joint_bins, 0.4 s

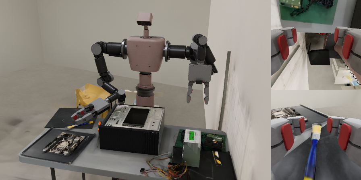R joints -90 104 -157 57 -72 -101 -65, 517 -401 58, 72 -62 -30, -65 -76 0, 63. L joints -149 -72 115 -115 -72 148 -71, 346 434 215, 2 0 -100, 3 -100 0, 104. Camera 2072 432 912, -91 -23 -34, -24 97 0

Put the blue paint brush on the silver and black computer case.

122 141 152 106 104 145 138 142 128 128 128 128 128 128 128 249
